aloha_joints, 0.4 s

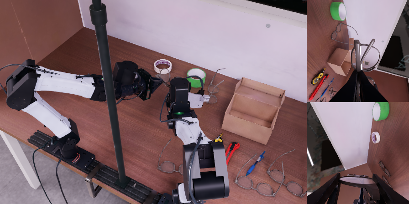R joints 36 66 38 13 9 103, 328 -37 261, 86 45 -26, -32 5 -95, 49. L joints -41 67 39 10 -17 -102, 323 35 252, 88 -38 -30, 32 -1 95, 4. Camera -430 -374 1021, 60 35 -72, 50 -87 0
[-0.716, 1.171, 0.673, 0.180, -0.290, -1.773, 0.04, 0.625, 1.153, 0.660, 0.229, 0.154, 1.801, 0.52]

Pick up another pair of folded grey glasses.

[-0.715, 1.171, 0.679, 0.159, -0.283, -1.765, 0.38, 0.613, 1.154, 0.651, 0.241, 0.134, 1.796, 0.44]
